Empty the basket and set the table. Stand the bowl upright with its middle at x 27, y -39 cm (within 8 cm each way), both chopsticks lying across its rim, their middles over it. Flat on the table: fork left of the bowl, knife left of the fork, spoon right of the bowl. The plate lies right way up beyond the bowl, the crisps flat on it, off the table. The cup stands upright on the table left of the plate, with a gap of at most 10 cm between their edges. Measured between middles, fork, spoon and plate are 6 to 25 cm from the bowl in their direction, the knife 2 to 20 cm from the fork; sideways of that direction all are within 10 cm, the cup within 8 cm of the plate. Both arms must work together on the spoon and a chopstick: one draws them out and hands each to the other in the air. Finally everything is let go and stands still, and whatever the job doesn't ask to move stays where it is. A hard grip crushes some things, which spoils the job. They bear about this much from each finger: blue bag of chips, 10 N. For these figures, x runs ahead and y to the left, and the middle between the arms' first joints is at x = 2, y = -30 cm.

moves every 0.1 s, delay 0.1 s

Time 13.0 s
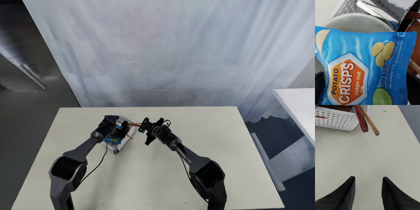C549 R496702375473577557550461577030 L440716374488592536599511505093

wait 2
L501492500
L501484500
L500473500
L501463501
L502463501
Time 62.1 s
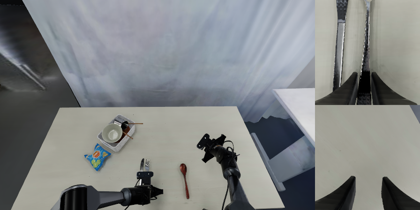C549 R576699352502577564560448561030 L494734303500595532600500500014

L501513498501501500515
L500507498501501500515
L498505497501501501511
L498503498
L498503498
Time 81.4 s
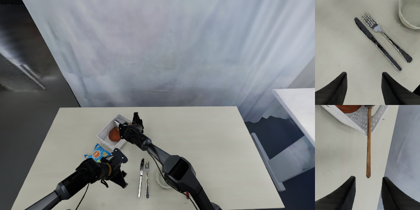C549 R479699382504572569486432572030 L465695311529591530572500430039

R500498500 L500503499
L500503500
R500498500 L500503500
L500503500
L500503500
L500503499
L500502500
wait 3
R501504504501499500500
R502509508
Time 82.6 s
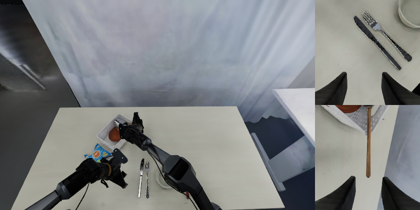C549 R479699382504572569487432572030 L465695311529591529572500430039

R503517515
R506524521500499500500
R507527522
R506524521
R504518517
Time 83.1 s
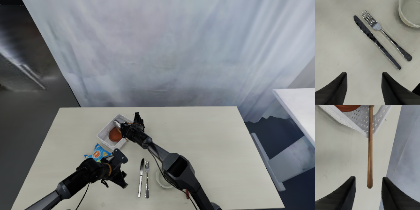C549 R480705387503573569486432572030 L465696311529591529572499430039

R502513514
R501507510502499500470
R501504507502499500470
R501502506501499500485
R502504503500500500495
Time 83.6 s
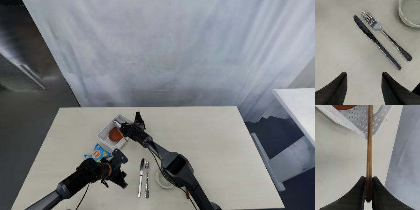C549 R480708391502572569486432571006 L465696311529591529572499430039

R502504503500500500495
R502504503500500500495
R508499499
R515494496501500502495
R524486490502500503495 L506502506501505499500
R531480487503501504495 L512503513502509498500
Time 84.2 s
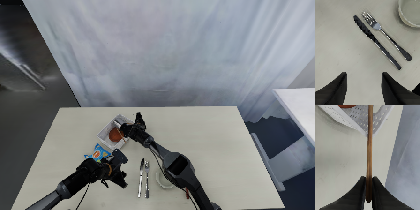C549 R482707389501572569486432572006 L465696311529592528571499430039

R534476486505501506495 L520505521504514495500
R534474486506501509495 L525503527506516493500
R528477489506500509495 L524501526506515493500
R526477488506500510495 L523501526506515493500
R527476486505499510495 L523502526506515493500
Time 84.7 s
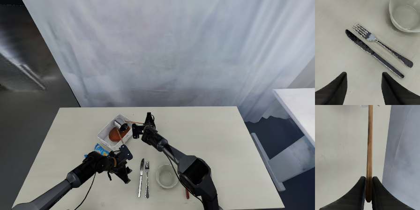C549 R495697383495569573493427568006 L471699318538589524557498418039

R527477485505499510495 L523502525506515494500
R528476483500499509495 L525502527506516493500
R527477479494498508495 L527503530507518493500
R521484482493498505495 L522502525506515494500
R523496477489498504495 L521502524506515494500
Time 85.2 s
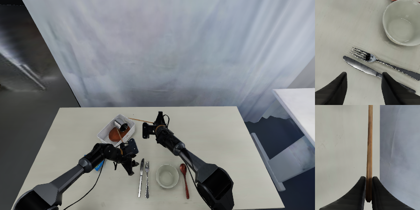C549 R506686377486567573501427568006 L479703329550584518536499407039

R527507473486498504495 L522502525505515494500
R528511473485498503495 L521502523505514494500
R526518473485498503495 L520502520504514494500
R525525474485498503495 L520502518504515494500
R526530473485498502495 L521502519504515495500
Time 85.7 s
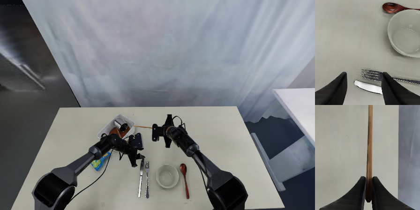C549 R516688367481578559502440580006 L487705339560579513517503402039

R519523480489498502495 L515501513503511496500
R517524482490499501495 L515501513503511496500
R518528482490499502495 L517501516502513495500
R520531481489499501495 L518501518503514495500
R516525484492499501495 L514500513502511496500
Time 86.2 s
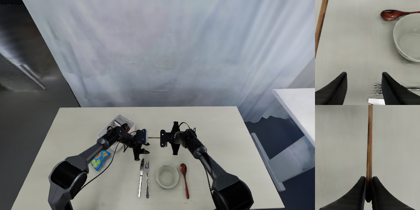C549 R524698359478587545501454589006 L493707347566575505499507400039

R512521487493500501495 L514502508502508497500
R511518488494500501495 L514503506501507497500
R510517490495500501495 L514504505501506497500
R509516491496500500495 L513503503501505498500
R508514492496500500495 L512502501501505498500
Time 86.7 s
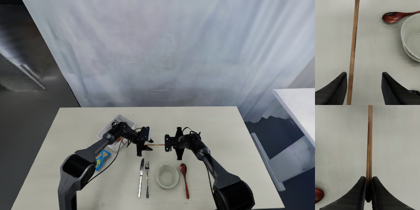C549 R529706354477590537500462593006 L497710352568573500490510401039

R506510495 L509500500500504498500
R506509496 L509500497500503498500
R506510495497501501495 L510501496
R506511495497501501495 L510501496
R506511495497501501495 L511502496
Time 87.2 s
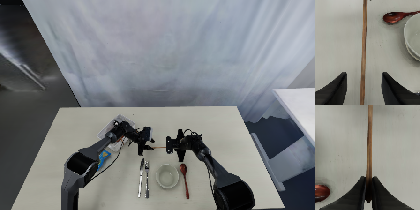C549 R531709352477591534500465594006 L499712353569572498487510401039

R505511496 L509501498
R504509497 L507499499
R503507498 L506497499
R503506499 L505496499
R503506499 L505496499
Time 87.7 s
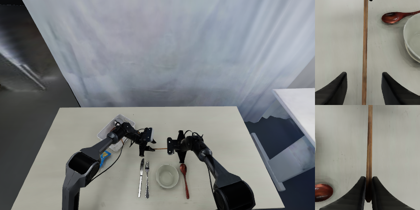C549 R531710351476592532499467594006 L501714352569572497486509401039

R503506499 L505496500
R503506499 L505496499
R503506499 L504496499
R503506499 L503497500
R502505500 L502497500
R501503500 L502497500
R500502500 L503497499
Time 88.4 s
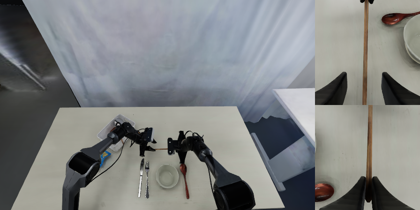C549 R532711351477592532500467595006 L501714352569572497486510401039

L502497500
L502497500
L503497500
L502497500
L502497499
L502498499
L502498499
L502498499
L507505499
L511512498
L510512498
L510513498
L509512498
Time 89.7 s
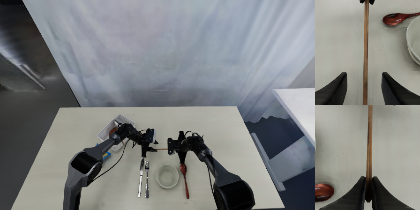C549 R532711351477592532500468595006 L504716353570572498486511402039

L509512498
L508511498
L507508498
L506507499
L507506499
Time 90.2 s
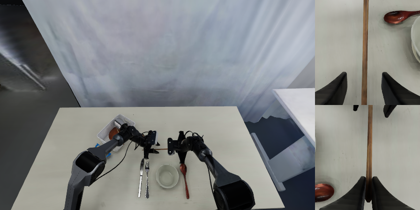C549 R532711351477592532500468595006 L507721352570572498486510401039

L507506499
L507504499
L505501499501501500460
L504499500501501500460
L503499500501500500476
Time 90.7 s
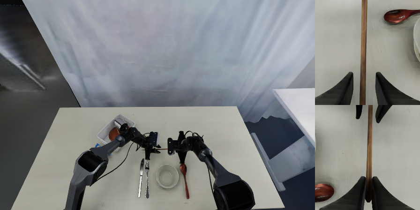C549 R532711351477592531500468595006 L509723352569572497486510401015

L502499500501500500494
L502499499501500500495
L502499499500501500495
L502499499
L502499499
L501499499
L501499499
L501499499
L502499499
L501499499
L501499499
L501499499
L501499499
L501499499
L501499499
L501499499
R500500500500500500525
R500500500500500500525
R500500500500500500516
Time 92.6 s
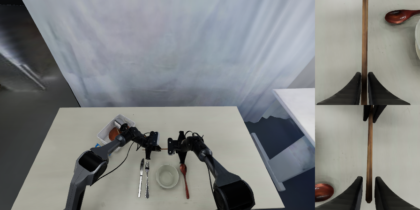C549 R532711351477592532500468595021 L509723352570572498485511402006

hold
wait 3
R506494497
R513488494
R522480491
R528475488
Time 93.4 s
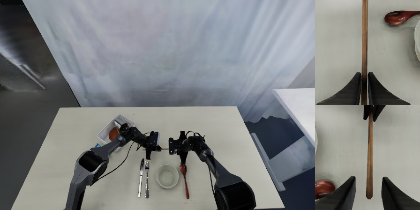C549 R534710350477592531501468595030 L509723352570572497485511402006

R524477490 L500500491500500503495
R519481492 L501498483501501505495
R511487496 L503496470501503509495
R506491499 L504493464502503511495
R503493501 L503493469502502510495
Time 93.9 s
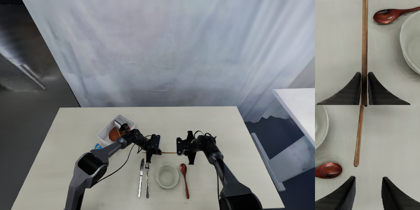C549 R542704347477592530501469595030 L510723345564576494482508402006

R502494502 L503493468502502511495
R502494502 L502493466502502512495
R501495502 L501494468502502511495
R501495502 L502493465502503511495
R501496502 L502493461501504512495
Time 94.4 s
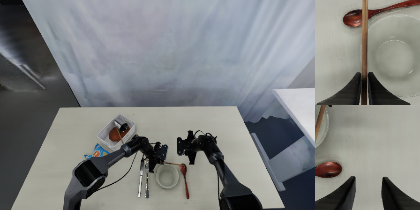C549 R542703347477592531501469595030 L513720330551586492476506403006

R501496501 L502494464501503511495
R501496501 L502494463501503511495
R501496501 L502493463502503511495
R501496501 L503500470502503509495
R501496501 L503506478502502507495
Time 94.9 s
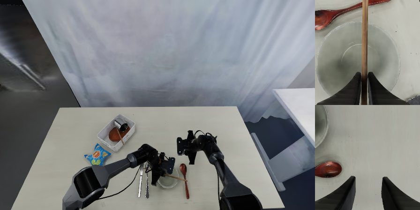C549 R542703347477592531501469595030 L514719314534593489469500405006

R501496501 L503512490502501503495
R501497501 L502516498
L501519502
L501520503
L502514503501500499515
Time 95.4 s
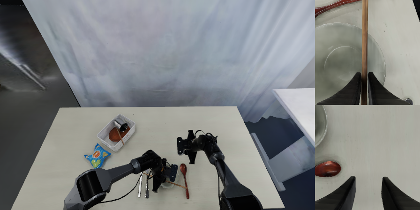C549 R542702347476592531501468595030 L514723309529595489468499405006

L502508503501500499515
L503504502500500499510
L503502502
L503502502
L503501502
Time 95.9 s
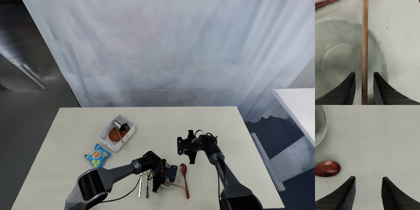C549 R542702347476592531501468595030 L514726309528595489468499405019

R492500502497504501500 L500493502
R484500504494508504500 L498485503
R475501506491512506500 L491473503
R470504505488514507500 L484462505
R476505503489512506500 L485466506
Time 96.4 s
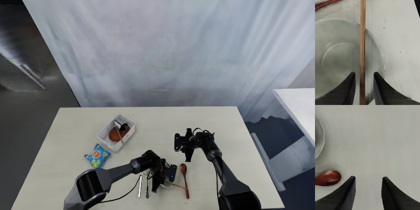C549 R537700349475592529511473596030 L513722309528595489468498405019

R478506503490512505500 L478470506
R478505504490512505500 L471473505
R475505504490512506500 L464472504
R474505504489512506500 L461473503502500499500
R473504503489512507500 L460475503503499499500
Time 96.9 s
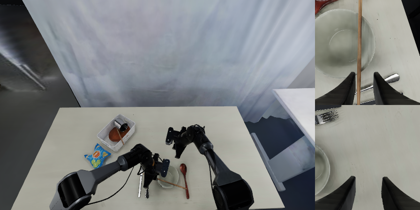C549 R528701351472594522528486595030 L503709310531595489469499405019

R473504503489513507500 L461475503504497498500
R481504501492509505500 L473484503503498499500
R479505502492510505500 L472486505503494499500
R474504504490512506500 L466486507502489498500
R474504504490512506500 L467487508502488498500
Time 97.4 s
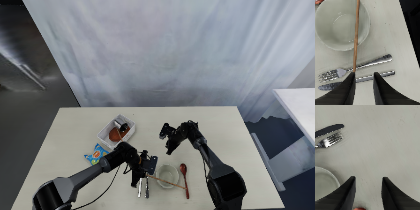C549 R519701352468593516542499591030 L490700310533594494474503403019

R470504504489514507500 L467488510502484498500
R466504504489516509500 L466489511501481499500
R463504506488518510500 L465492513500478500500
R461504506487519511500 L466493514499476500500
R460503507487519511500 L468496513498476500500
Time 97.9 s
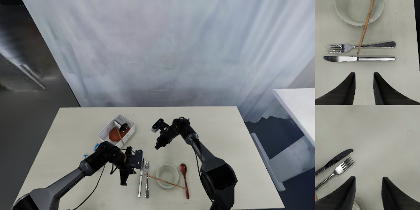C549 R507701354460591511560516579030 L477695313535593504498505400019

R460503506486519511500 L469497513498475500500
R460503506485518511500 L469498513498475500500
R461503506485518510500 L469498513498475500500
R461503506484518510500 L470497513499475500500
R461503506484518510500 L470497513499475500500
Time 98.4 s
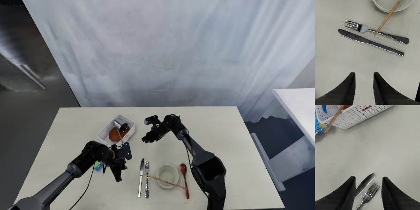C549 R491700357450586507574538556030 L466694318533594512532501405019

R460503505484517510500 L470497513500475500500
R460503505484517510500 L470497513500475500500
R460503505483516510500 L471497513501475499500
R460503506483516509500 L471497514501475499500
R463506505484514508500 L472497514502476499500
